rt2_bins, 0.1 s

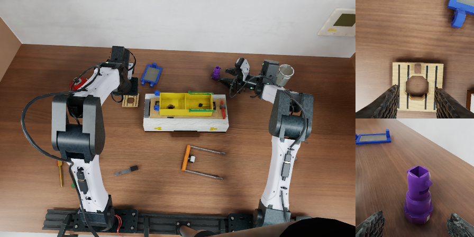R 585 -171 42, 44 86 -25, 89 -46 -1, 56. L 474 230 64, 34 1 -94, 3 -100 0, 32. Camera -32 33 836, 45 0 -89, 3 -100 2

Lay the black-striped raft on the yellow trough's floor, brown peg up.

0 128 128 128 128 128 128 95 129 128 125 128 128 129 162
